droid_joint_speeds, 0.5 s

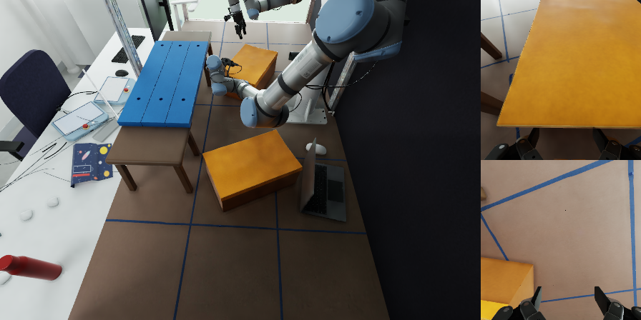R joints 70 -92 102 -102 147 29, 404 -618 142, -30 18 -94, -31 -95 -8, 87. L joints -36 -149 -55 -138 -134 32, 486 -91 93, -20 -50 -84, -91 41 -3, 88. Camera 378 1113 1013, 1 -56 -83, -100 -3 1

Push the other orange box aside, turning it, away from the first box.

[-0.08, 0.08, -0.03, -0.04, 0.03, 0.11, 0.01, 0.01, -0.07, 0.07, 0.02, 0.00, 0.05, 0.00]
